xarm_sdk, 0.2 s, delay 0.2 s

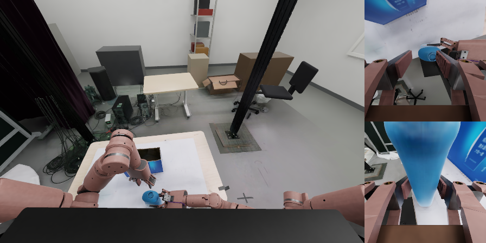R 255 145 86, 13 86 -50, 99 -15 -1, 41. L 281 167 237, 0 0 -100, -19 -98 0, 49. Base. Camera 57 0 834, 74 0 -68, 0 -100 1
right.set_servo_cartesian([255.1, 145.0, 85.5, -179.3, -59.8, 80.9])
right.set_gripper_position(430)
left.set_servo_cartesian([280.6, 167.3, 237.1, -179.9, 0.0, -10.8])
left.set_gripper_position(511)
base.move(0.0, 0.0, 0.0)

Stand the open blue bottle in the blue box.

right.set_servo_cartesian([254.9, 145.0, 85.6, -179.5, -59.8, 81.1])
right.set_gripper_position(0)
left.set_servo_cartesian([253.5, 146.5, 236.1, -179.8, 0.4, -13.2])
left.set_gripper_position(524)
